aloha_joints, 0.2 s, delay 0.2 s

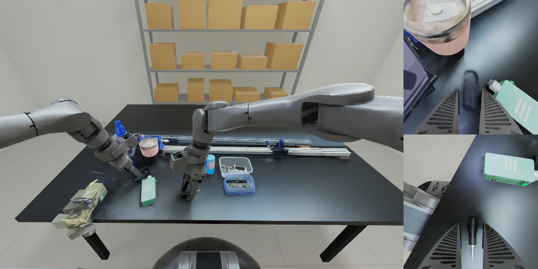R joints 14 -17 -103 -85 27 -35 58, 310 87 21, -11 23 -97, 90 44 0, 49. L joints 6 71 75 -99 -61 60 -21, 411 322 24, 28 -21 -94, -61 -80 0, 47. Base. Camera -120 26 596, 84 0 -55, 0 -100 0
[0.103, 1.241, 1.302, -1.720, -1.064, 1.049, -0.362, 0.39, 0.237, -0.289, -1.806, -1.486, 0.466, -0.619, 1.010, 0.41, 0.000, 0.000, 0.000]

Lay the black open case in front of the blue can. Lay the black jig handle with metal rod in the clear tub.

[0.104, 1.240, 1.302, -1.722, -1.064, 1.049, -0.359, 0.04, 0.239, -0.289, -1.806, -1.486, 0.468, -0.619, 1.009, 0.06, 0.000, 0.000, 0.000]
